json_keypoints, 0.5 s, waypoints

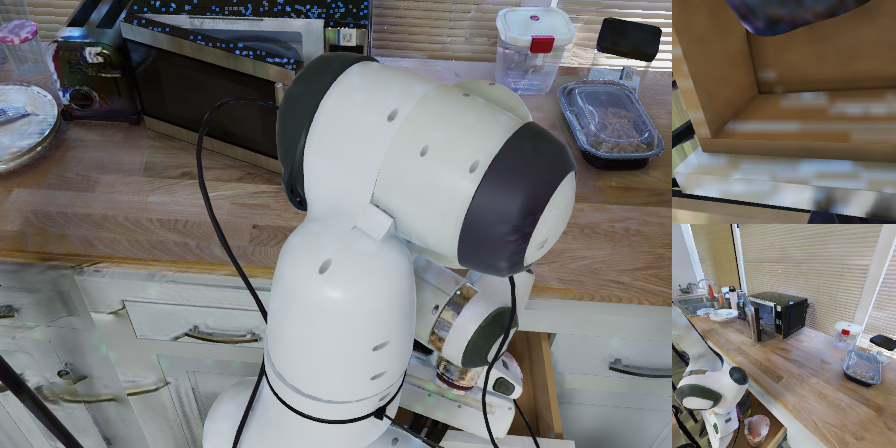R 159 -109 -106, -43 32 -84, -17 -95 -28, 2. Camera -274 -27 833, 69 4 -72, 6 -100 0
{"arm": {"points": [210.1, -148.1, -5.1, 160.5, -98.8, -103.2, 156.7, -119.8, -109.3]}}

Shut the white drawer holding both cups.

{"arm": {"points": [243.5, -149.6, 4.1, 215.1, -101.2, -102.6, 212.8, -121.3, -108.9]}}
